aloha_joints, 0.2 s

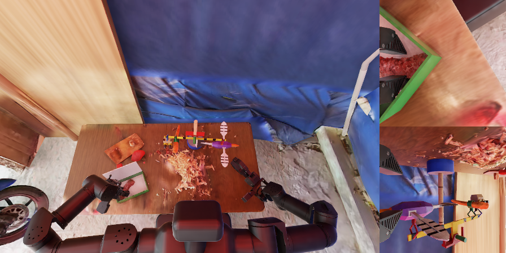R joints -14 -77 69 -99 38 -4 -50, 402 -245 117, 76 65 1, 0 -2 100, 61. L joints -69 97 -91 -126 -95 -60 -10, 249 423 21, 14 -9 -99, 48 88 -1, 36. Camera 64 8 1268, 45 1 -90, -1 -100 -1
[-1.206, 1.687, -1.597, -2.194, -1.656, -1.039, -0.182, 0.33, -0.245, -1.348, 1.199, -1.736, 0.660, -0.072, -0.867, 0.56]

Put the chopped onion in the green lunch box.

[-1.206, 1.687, -1.597, -2.194, -1.656, -1.039, -0.182, 0.42, -0.245, -1.348, 1.199, -1.736, 0.660, -0.072, -0.867, 0.57]
